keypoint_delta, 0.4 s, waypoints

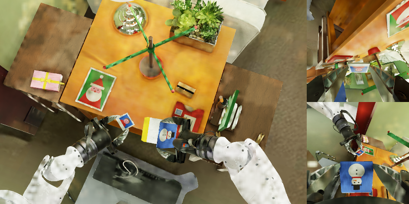R 35 1140 138, -77 58 27, 15 -24 96, 95. L -119 1227 192, 64 52 57, -50 -28 82, 53. Camera 1336, 0 98 22, 100 0 0

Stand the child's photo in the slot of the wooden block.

R532469489519503582523505495 L515534495517478489481458561
